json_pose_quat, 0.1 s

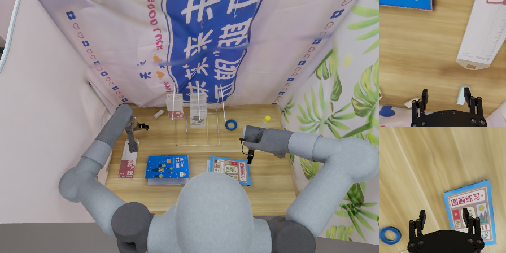R 359 -236 119, -5 -20 -98, -97 26 0, 71. L 483 360 76, 15 -6 -99, -22 97 -9, 70. Camera 35 54 1211, 39 2 -92, 5 -100 -1
{"right": {"position": [0.359, -0.236, 0.119], "rotation": [0.082, 0.605, -0.789, 0.063], "gripper": 0.071}, "left": {"position": [0.483, 0.360, 0.076], "rotation": [0.070, -0.112, 0.991, -0.037], "gripper": 0.070}}

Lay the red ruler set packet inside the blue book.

{"right": {"position": [0.358, -0.236, 0.119], "rotation": [0.083, 0.605, -0.789, 0.062]}, "left": {"position": [0.472, 0.382, 0.055], "rotation": [0.048, -0.069, 0.996, -0.025], "gripper": 0.071}}
